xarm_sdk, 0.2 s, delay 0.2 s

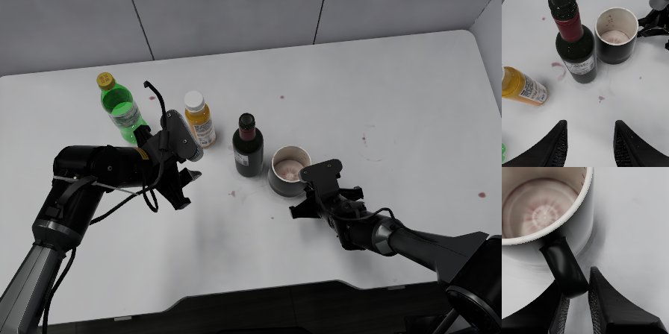R 301 -125 49, 52 11 -85, 21 -98 0, 14. L 311 115 249, 28 -45 -85, -90 -42 -8, 35. Camera 34 21 968, 35 -2 -94, -9 -100 -2
right.set_servo_cartesian([300.8, -124.7, 49.3, 179.7, -32.1, 12.1])
right.set_gripper_position(118)
left.set_servo_cartesian([310.8, 114.5, 249.4, -174.8, -31.8, -67.8])
left.set_gripper_position(299)

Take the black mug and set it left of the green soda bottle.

right.set_servo_cartesian([292.3, -121.8, 68.3, 179.8, -32.0, 12.7])
right.set_gripper_position(0)
left.set_servo_cartesian([310.9, 114.6, 249.4, -174.7, -31.7, -67.8])
left.set_gripper_position(293)
